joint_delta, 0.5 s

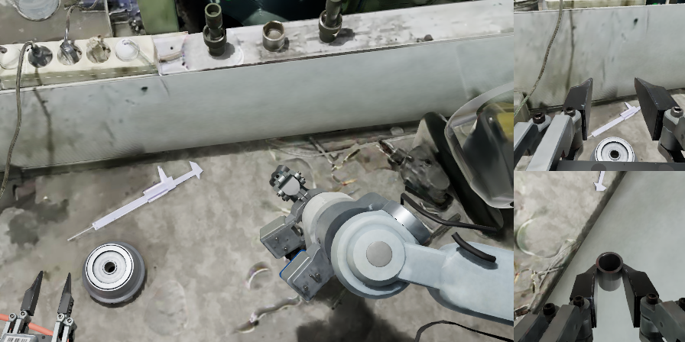R joints -39 55 -35 112 -69 -30 -58, 447 -29 245, 63 20 -75, 56 55 62, 21. L joints 99 -19 3 -107 -39 -43 -26, 349 299 289, 94 -26 -21, -27 -96 1, 36. Camera 111 70 1201, 35 -7 -93, -19 -98 0

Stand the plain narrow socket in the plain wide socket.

R417543700525590474519479 L500500500500500500500501
